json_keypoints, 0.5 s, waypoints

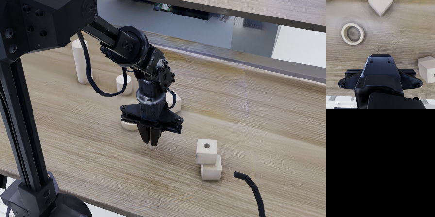R 231 -42 40, 3 -1 -100, 3 -100 1, 8. Camera -193 -205 567, 66 23 -71, 32 -95 0
{"arm": {"points": [228.0, -41.2, 160.4, 231.1, -28.0, 40.3, 231.8, -55.6, 40.5]}}

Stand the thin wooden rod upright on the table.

{"arm": {"points": [227.4, -38.9, 157.6, 230.3, -29.1, 37.7, 230.9, -49.1, 37.7]}}
